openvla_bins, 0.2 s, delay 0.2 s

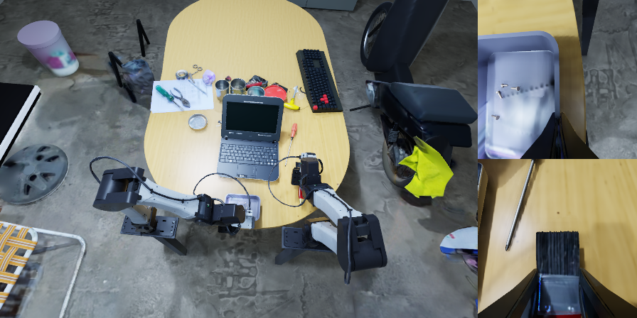R 265 54 1051, 7 -24 97, 100 8 -5, 39. L -3 232 949, 45 27 85, -6 96 -27, 4. Camera 987, 2 -47 -88

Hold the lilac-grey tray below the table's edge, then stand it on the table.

128 130 134 128 129 128 0 128 127 133 128 127 128 0
